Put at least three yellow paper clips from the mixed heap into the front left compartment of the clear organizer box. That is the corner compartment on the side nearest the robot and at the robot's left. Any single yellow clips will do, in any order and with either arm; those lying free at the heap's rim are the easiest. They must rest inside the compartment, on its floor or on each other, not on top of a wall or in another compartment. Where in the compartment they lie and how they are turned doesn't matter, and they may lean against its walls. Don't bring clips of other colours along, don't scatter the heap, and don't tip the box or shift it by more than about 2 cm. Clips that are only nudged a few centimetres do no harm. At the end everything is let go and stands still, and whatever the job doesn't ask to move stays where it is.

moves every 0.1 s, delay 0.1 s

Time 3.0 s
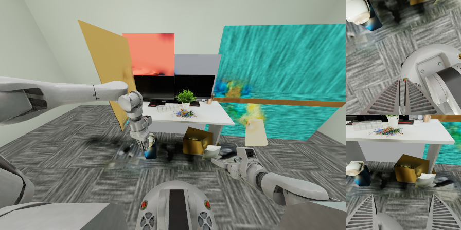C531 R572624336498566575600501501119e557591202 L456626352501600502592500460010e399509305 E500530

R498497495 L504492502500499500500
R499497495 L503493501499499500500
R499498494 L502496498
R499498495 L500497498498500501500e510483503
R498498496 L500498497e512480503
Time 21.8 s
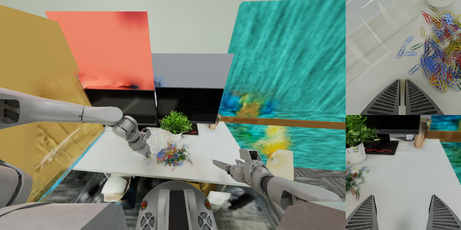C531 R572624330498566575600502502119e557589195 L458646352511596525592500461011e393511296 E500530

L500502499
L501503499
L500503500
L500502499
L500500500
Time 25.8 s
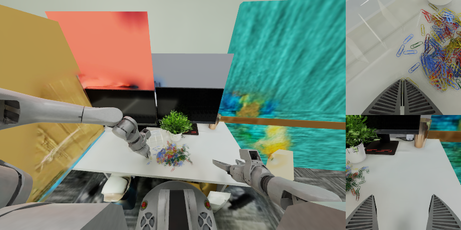C531 R572624330498566575600502502119e557589195 L458647351511596525592500461004e393511296 E500530

hold
L500500501500500500509
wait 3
L500496500
L500492500
L500483500
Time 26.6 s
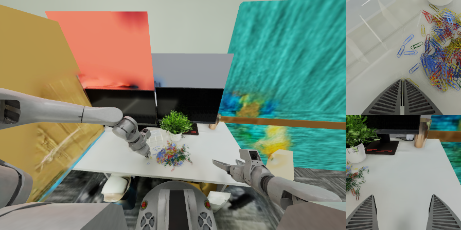C531 R572624330498566575600502502119e557589195 L458647352511596524592500461004e393511296 E500530

L500476500
L495477503500505501500
L490482506498509501500
L483482510497513502500
L479480512497516503500
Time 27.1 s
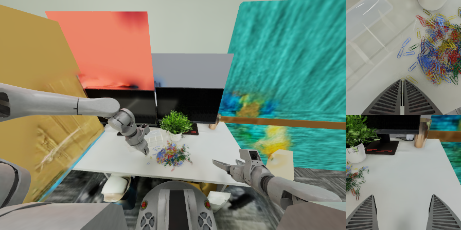C531 R572624330498566575600502502119e557589195 L456638351512597521588499453004e392506294 E500530

L478483511497516504500
L478486510497515504500
L477490510497515504500
L476492511496515504500
L474495512496515504500
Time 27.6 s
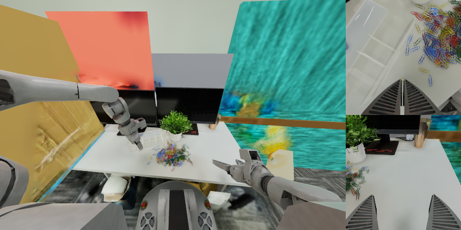C531 R571624330498566575600502502119e557589195 L445632356512599511572499430004e395501295 E500530

L474497513497516505500
L474498514497517505500
L480497518498517504500
L489496515500511502500
L492497514500509502500
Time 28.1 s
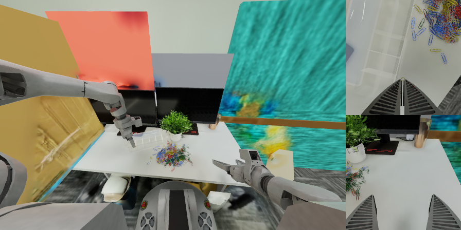C531 R571624330498566575600502502119e557589195 L433632361506600502550499414004e400498300 E500530

L489498514500510503500
L490498515500510503500
L493498512500508502500
L496498509500505501500
L497499507501504501500
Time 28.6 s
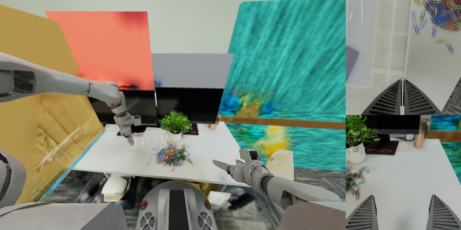C531 R572624330498566575600502502119e557589195 L428632365502600500538499407004e404496303 E500530

L496499507501504501500
L496499507500504501500
L496499508500504501500
L496499507500504501500
L496500505500504501500
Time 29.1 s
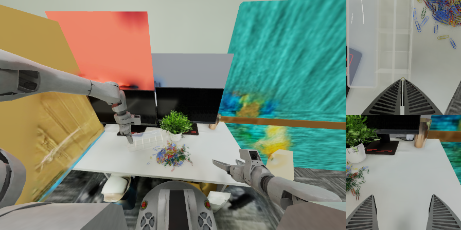C531 R572624330498566575600502502119e557589195 L426632368501600499532499405004e406496304 E500530

L498501504500503501500
L499501502
hold
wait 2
L500506500
L500511498
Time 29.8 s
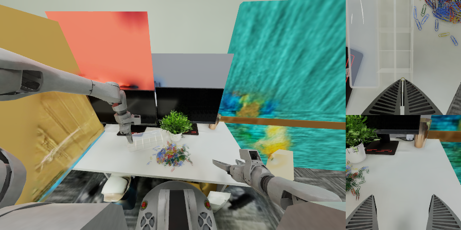C531 R572624330498566575600502502119e557589195 L425632369500600499529499404004e407496305 E500530

L500509499
L501508500
L501508500
L501508500
L501507501
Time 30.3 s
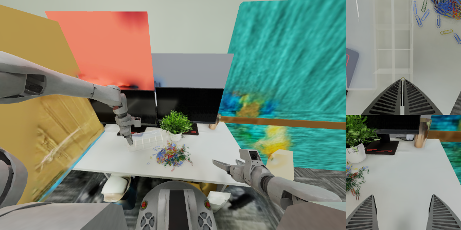C531 R572624330498566575600502502119e557589195 L424636368499600499529499404004e407498306 E500530

L502506501
L502505501
L503505501
L503505501
L503504500
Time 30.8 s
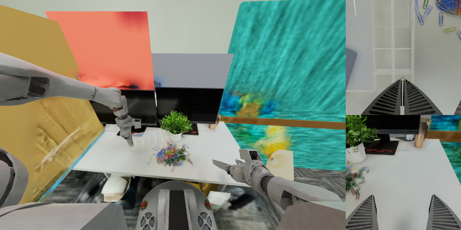C531 R572624330498566575600502502119e557589195 L424639369499600499529499404004e407500307 E500530

L503501500
L503500501
L503500501
L503500500
L503500500
L502500501
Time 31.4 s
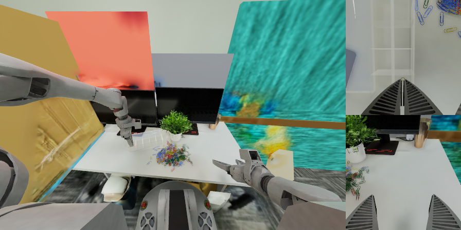C531 R572624330498566575600502502119e557589195 L424639369499600499529499404004e408500307 E500530

hold
hold
hold
hold
L500500500500500500514
L500500500500500500508
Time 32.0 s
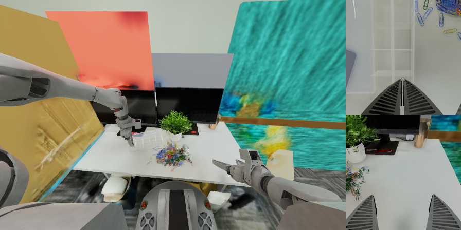C531 R572624330498566575600502502119e557589195 L425639369499600499529499404006e408500307 E500530

hold
hold
hold
hold
L500494500
L500488500
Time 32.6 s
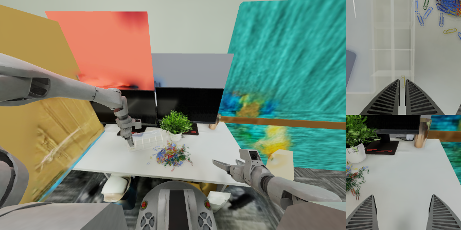C531 R572624330498566575600502502119e557589195 L425639369499600499529499404012e408500307 E500530

L500480499
L499476499
L502483498500504501500
L506493496500509502500
L512498493500515504500
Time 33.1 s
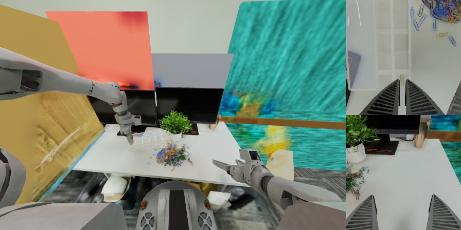C531 R572624330498566575600502502119e557589195 L426632368499600499526499403012e408496305 E500530

L516497492500519504500
L518497491500521504500e505495501
L518497492500521505500e505495501
L519498491500520504500
L518499490500520504500
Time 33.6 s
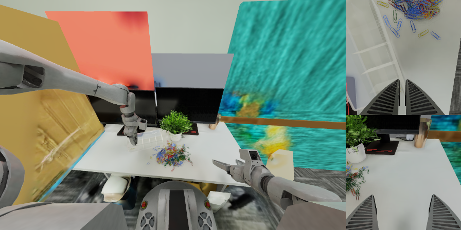C531 R572624330498566575600502502119e557589195 L434632364493600500494500400012e410493306 E500530

L517499491501520505500
L518499491501521505500
L518500493502521504500
L518501493502521504500
L517502493502520504500
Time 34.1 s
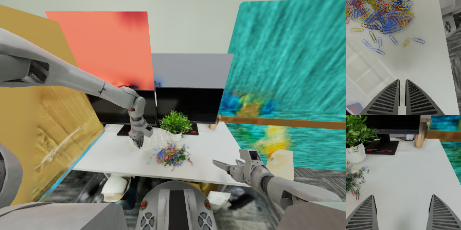C531 R572624330498566575600502502119e557589195 L443632359487599505460499408012e415489307 E500530

L517503493503520504500
L517503493503521503500
L518504492503521503500
L518505493503520503500
L517506493503520503500
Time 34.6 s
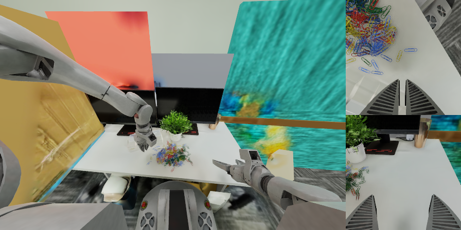C531 R572624330498566575600502502119e557589195 L452635356485598514431500427012e420487309 E500530

L509504497502513502500e504501503
L508504497502511502500e502503503
L508506496502511502500
L508507494502511502500
L505505497502508501500
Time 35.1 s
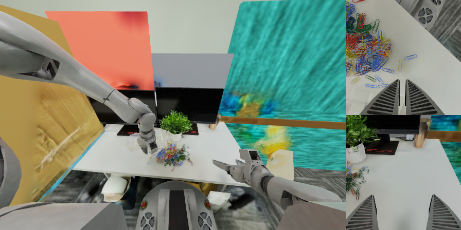C531 R572624330498566575600502502119e557589195 L457637353486597521417500445012e424487310 E500530

L504504499501505501500
L503504500501503501500
L503504500501503500500
L503504501502503500500
L503504500501503501500
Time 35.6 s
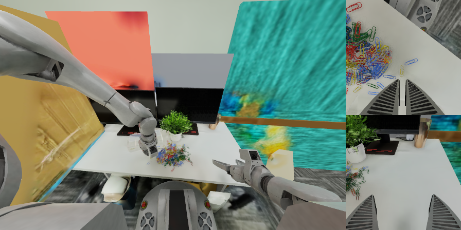C531 R572624330498566575600502502119e557589195 L459639352487596523413500451012e426488312 E500530

L503504500501503501500
L502502501
L501501502
L500500502
L500499503
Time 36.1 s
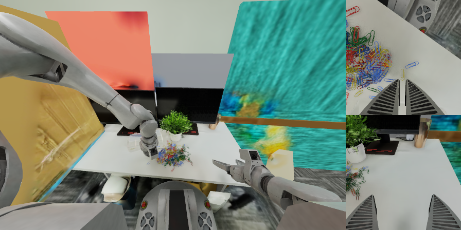C531 R572624330498566575600502502119e557589195 L460641351487596524412499453012e427489312 E500530

L500499503
L499499503
L499500502
L500500501
hold
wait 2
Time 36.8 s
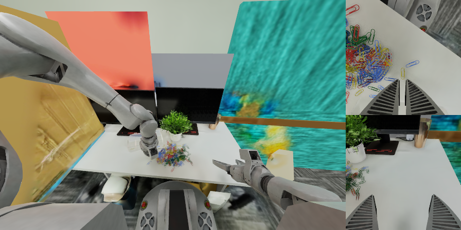C531 R572624330498566575600502502119e557589195 L460641352487596525411500454012e427489313 E500530

L500505501
L500508501
L499509502
L498508502
L499507501
L499506501
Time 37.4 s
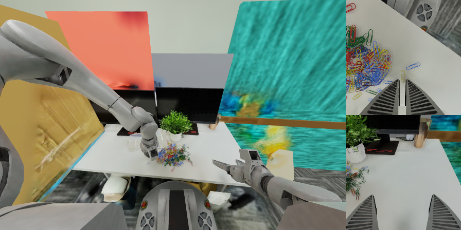C531 R572624330498566575600502502119e557589195 L460644352487596525411500454012e428491314 E500530

L499505502
L499504502
L499503501
L499502501
L499502502
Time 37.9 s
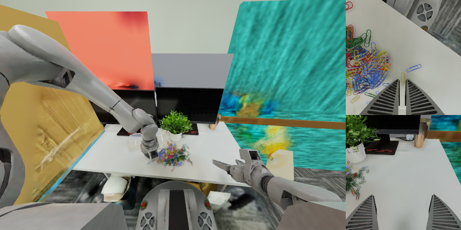C531 R572624330498566575600502502119e557589195 L460646352487596524411500454012e428493315 E500530

L499502502
L499501501
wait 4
L500501501
L500502501
hold
hold
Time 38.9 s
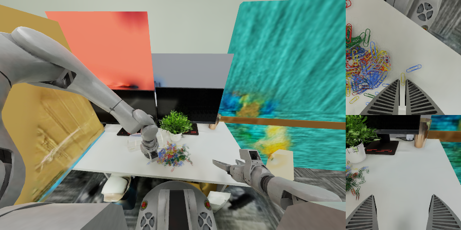C531 R572624330498566575600502502119e557589195 L460647352487596525411500454012e428493315 E500530

hold
hold
L500501500500500500495
L500501500500500500495
L499500500500500500495
L499500500500500500495
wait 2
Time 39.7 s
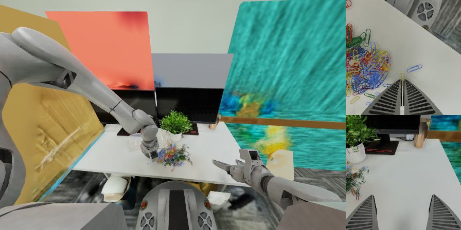C531 R572624330498566575600502502119e557589195 L461647352487596525411500454004e429493315 E500530

L499500500500500500509
hold
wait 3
L499496500
L499492500
L500483500
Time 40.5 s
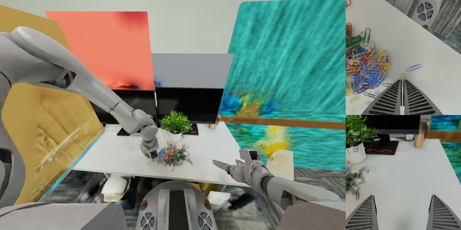C531 R572624330498566575600502502119e557589195 L460646353487596525411500454004e428493315 E500530

L500477498
L497480499498495499500
L493485500497490499500
L488486503497485498500
L485484504497481498500
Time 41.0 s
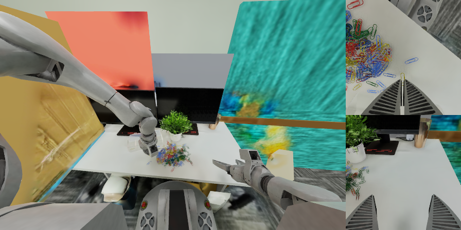C531 R572624330498566575600502502119e557589195 L458638353486596522416500446004e425488311 E500530

L483484506497480498500
L483486506497481497500
L482488506498482497500
L481490507498482497500
L481493507498481497500
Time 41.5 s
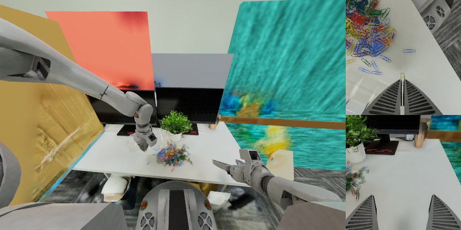C531 R572624330498566575600502502119e557589195 L450632355484598513436500423004e418487308 E500530

L480495507498480497500
L479498505498480496500
L478500505497480496500e482511494
L478500505497479496500
L478502504498479496500
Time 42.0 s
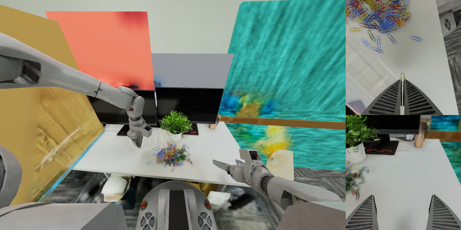C531 R572624330498566575600502502119e557589195 L440630359487599505465500406004e411490305 E500530

L479502505498479495500
L480501507499479495500
L479501507499479495500
L481502508499481496500
L489502505499488497500
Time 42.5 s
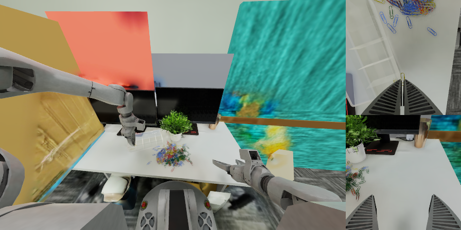C531 R572624330498566575600502502119e557589195 L429631363493600500499500400004e405495303 E500530

L492502504500490497500
L493501504500489497500
L492501505500489498500
L494502504499492498500
L496501502499495498500
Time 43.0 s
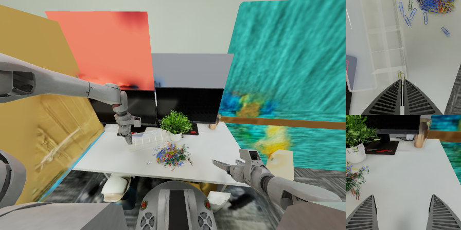C531 R572624330498566575600502502119e557589195 L424631366496600500517500401004e404497303 E500530

L498501500500495498500e495505498
L500501500500495497500e494505497
L498502499499495498500
L498501501499495498500
L498500501500494498500
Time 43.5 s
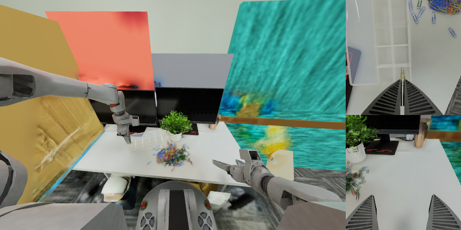C531 R572624330498566575600502502119e557589195 L421632368498600500525500403004e402499302 E500530

L500501499500496499500
hold
L504500498
L504500498
L504500499
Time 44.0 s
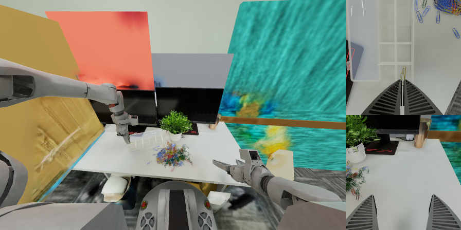C531 R572624330498566575600502502119e557589195 L420632368498600500529500404004e402499302 E500530

L503500499
L502500499
hold
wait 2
L501505500
L501510500
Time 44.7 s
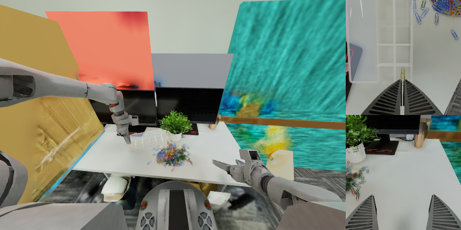C531 R572624330498566575600502502119e557589195 L421632368499600500529500404004e402499302 E500530

L500509499
L500508500
L501508501
L501509500
L501508501
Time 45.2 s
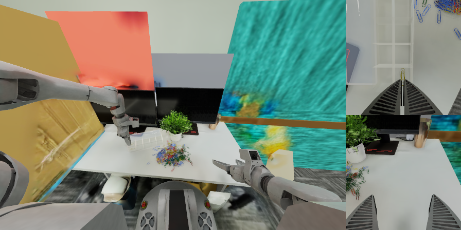C531 R572624330498566575600502502119e557589195 L421636368499600500530500404004e402501303 E500530

L501506501
L501505501
L501506501
L501506501
L501504500
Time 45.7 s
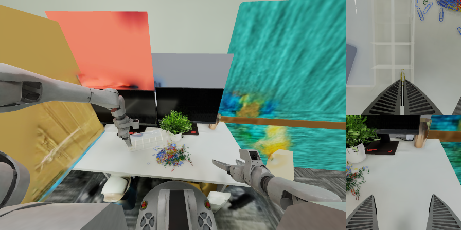C531 R572624330498566575600502502119e557589195 L421639368499600499530500404004e403503304 E500530

hold
hold
hold
L501500501500501499514
L500500501500501499508
